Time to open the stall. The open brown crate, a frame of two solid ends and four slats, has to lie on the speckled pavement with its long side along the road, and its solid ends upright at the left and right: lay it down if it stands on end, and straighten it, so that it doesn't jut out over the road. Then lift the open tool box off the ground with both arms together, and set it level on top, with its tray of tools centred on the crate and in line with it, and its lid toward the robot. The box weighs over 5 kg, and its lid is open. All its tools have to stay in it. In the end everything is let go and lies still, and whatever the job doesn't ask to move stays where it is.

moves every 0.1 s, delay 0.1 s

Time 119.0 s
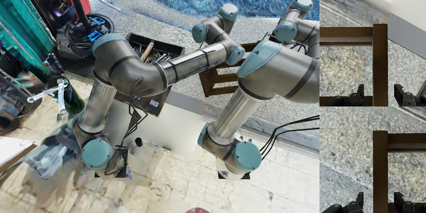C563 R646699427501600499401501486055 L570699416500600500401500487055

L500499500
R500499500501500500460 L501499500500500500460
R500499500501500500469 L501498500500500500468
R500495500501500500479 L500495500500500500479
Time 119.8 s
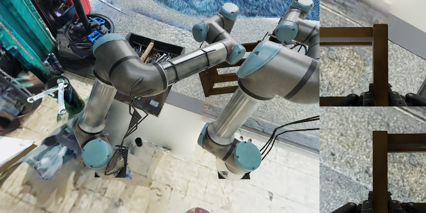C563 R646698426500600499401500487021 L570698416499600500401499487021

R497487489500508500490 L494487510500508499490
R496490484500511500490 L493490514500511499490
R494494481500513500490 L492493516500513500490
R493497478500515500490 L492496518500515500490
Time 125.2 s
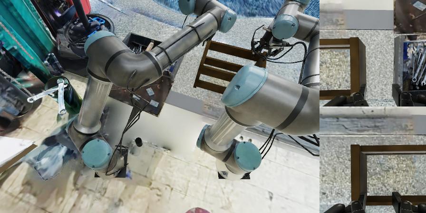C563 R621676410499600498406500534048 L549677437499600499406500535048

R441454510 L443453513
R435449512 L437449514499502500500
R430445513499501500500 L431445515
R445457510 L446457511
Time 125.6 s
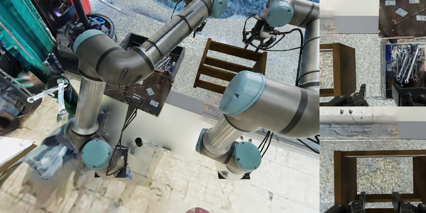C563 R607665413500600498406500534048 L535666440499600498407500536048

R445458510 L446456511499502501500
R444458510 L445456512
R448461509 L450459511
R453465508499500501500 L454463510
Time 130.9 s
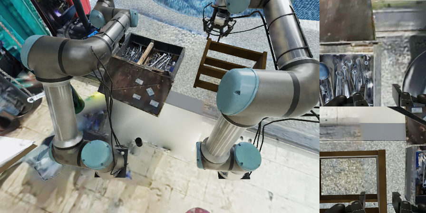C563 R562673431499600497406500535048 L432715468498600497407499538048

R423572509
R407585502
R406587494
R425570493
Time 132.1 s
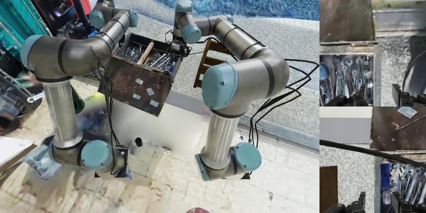C563 R526705432499600497406500535048 L432715468498600497407499538048

R499502499
hold
hold
hold
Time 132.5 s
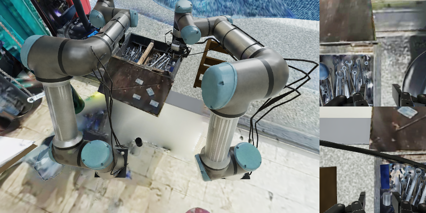C563 R525706432498600496406500535048 L432715468498600497407499538048

hold
R501505500 L500503500
R501511500 L500506500
R501517500 L500510500
R501521501 L500513500
R501518501 L500512500
R501519501 L500513500
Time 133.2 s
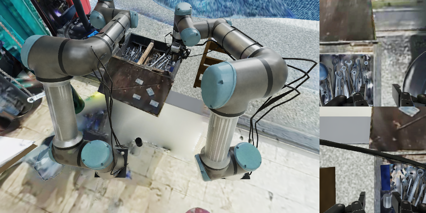C563 R525710431499600496406500535048 L432717468498600497407499538048

R501519500 L500514500
R501520500 L500515500499501500500
R501520500 L500516500
R501520500 L500516500
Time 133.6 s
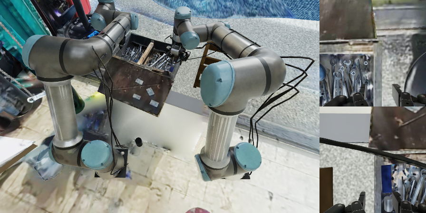C563 R525715431498600496406500535048 L432720468498600497408499538048

R501518501 L500515500
R501517501 L500514500
R501515501 L500513499
R501514501 L500511499
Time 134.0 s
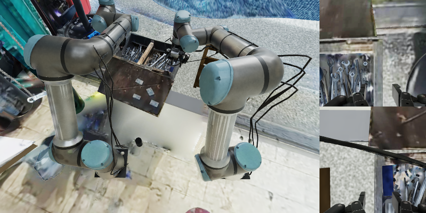C563 R525719431498600496406500535048 L432723468498600497408500539048

R501511501 L500509499
R501510500 L500508499
R501509500 L500507500
R501508500 L500507500
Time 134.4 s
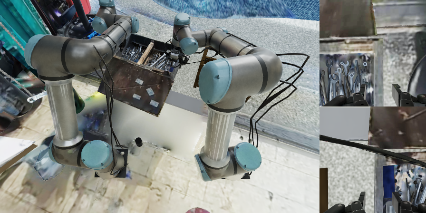C563 R525722431499600496406500535048 L432724468498600497408500539048

R501508501 L500507500
R501508501 L500506500
R501507501 L500506499
R501507501 L500506499
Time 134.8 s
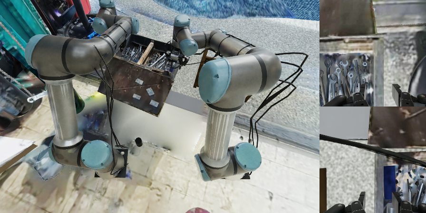C563 R525723431498600496406500535048 L432725468498600497408500539048

R501506501 L500505499
R501505501 L500505499
R501505501 L500505499
R501505500 L500505500
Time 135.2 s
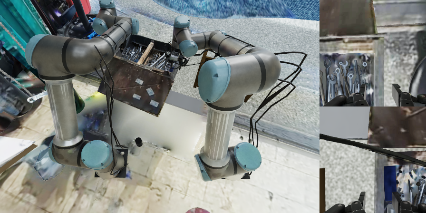C563 R525725431498600496406500535048 L432726468498600497408500539048

R501505500 L500504500
R501504500 L500504500
R501504501 L500504500
R501504501 L500504499
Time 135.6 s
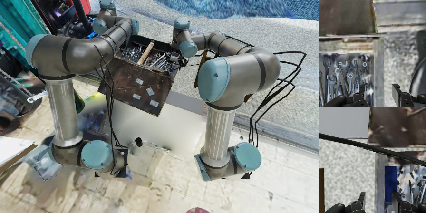C563 R525726431498600496406500535048 L432727468498600497408500539048

R501504501 L500504499
R501504501 L500504499
R501505501 L500503500
R501504501 L500503500
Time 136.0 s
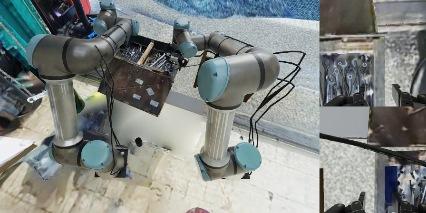C563 R525727431498600496406500535048 L432728468498600496408500539048

R501503501
hold
hold
hold
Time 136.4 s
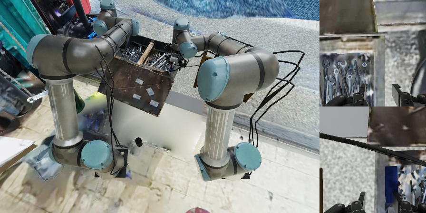C563 R525728432498600496406500535048 L432728468498600496408500539048

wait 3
R500499500500501500460 L500499500500500500460
R500499499500501500460 L500499500500500500460
R500499499500501500460 L500499500500500500460
hold
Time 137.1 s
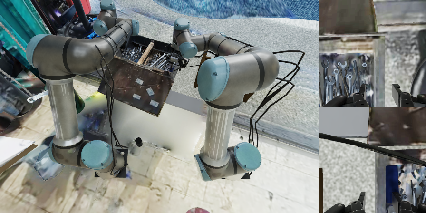C563 R526728432498600496407500536039 L432728468498600496408500539040

R499499500500500500461 L500499500500500500461
R499499500500500500476 L500499500501500500475
R500498500500500499485 L499498501501500500485
R500496500500500499485 L499496501501500500485
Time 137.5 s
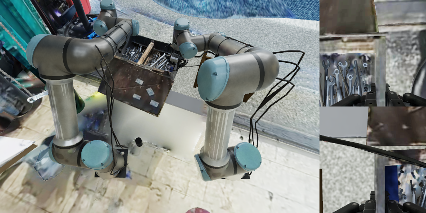C563 R525728431498600496407500536015 L433728468498600496408500539015

R500494500500499499485 L499494501501500500485
R500492500 L499492500
R501490501 L499489501
R501487502 L499487501
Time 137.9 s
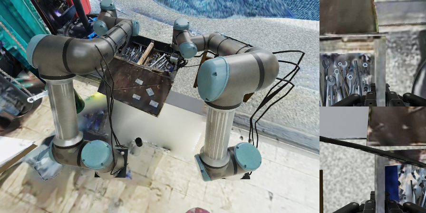C563 R525728431499600495407501536015 L433728467498600496408500539015

R501482503 L499481502
R501477504 L500477503
R501470504 L500470503
R501465503 L499464503
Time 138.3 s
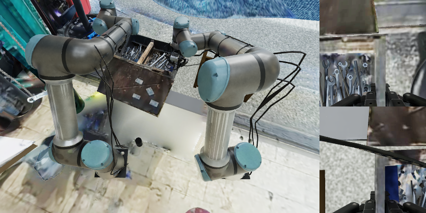C563 R525725431499600495406501535015 L432725467498600496408500539015

R502456503 L501455503
R503448503 L502448502
R508440501 L506439500
R513433500503500500490 L511432498
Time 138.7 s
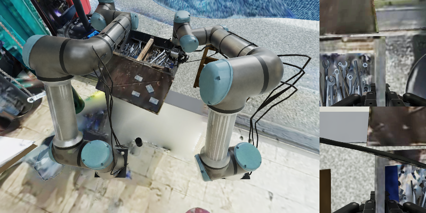C563 R526715431499600495406501535015 L433716467498600496408500539015

R521428498503499500490 L518428495503499500490
R527425496504499500490 L524425492503499499490
R533424494504499499490 L530425490503498499490
R537424493504499499490 L534425488503498499490
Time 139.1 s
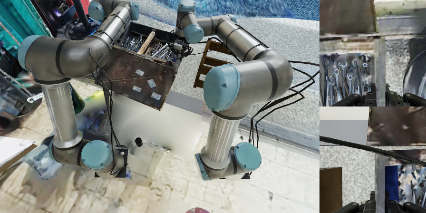C563 R530700429499600496406500535015 L437700465499600497408500538015

R540425492504499499490 L537425487503498499490
R542426491503499499490 L539426486504498499490
R545428490503499499490 L542427485504499499490
R547429489503498499490 L545429484504499499490
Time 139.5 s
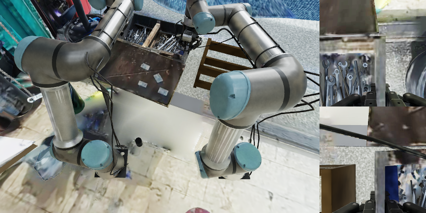C563 R539683427500600498406500534015 L446684462499600498407500537015

R551432487503498499490 L548432483503499499490
R554435486503499499490 L551435482503499499490
R554442486503499499490 L551442483503499499490
R552448486503499499490 L550448483
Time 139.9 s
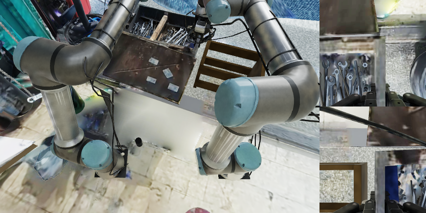C563 R551668423500600499406501533015 L458669457500600500407500536015

R548456487 L546456485
R543461489 L541461486
R536468491 L534468489
R530472492 L528473491
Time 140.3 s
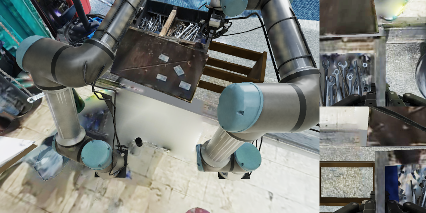C563 R562659420501600500405501533015 L468660453500600501407500536015

R521479495 L519479494
R514485497 L512485496
R508489499 L507489498
R505492500 L503491499
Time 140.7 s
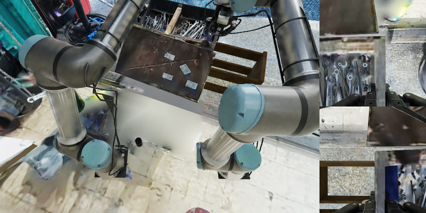C563 R567656418501600500405501533015 L473657452500600501407500536015

R503493501 L501493500
R502493501 L501493500
R502493501 L500493501
R502494501 L500494501
R507495500 L506495499
R513496498 L511496497
R518497496 L517497496
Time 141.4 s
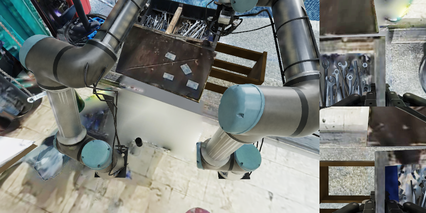C563 R568655418501600500405501533015 L474656451500600501407500536015

R522499495 L520498494
R523499494 L522498494
R524499494 L523499493
R525499494 L523499493
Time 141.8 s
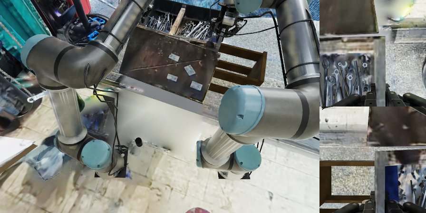C563 R573656416501600500405501533015 L479657450500600501407500536015

R525499494 L523499493
R525499494 L523499494
R525499494 L523499494
R525500494 L523499494
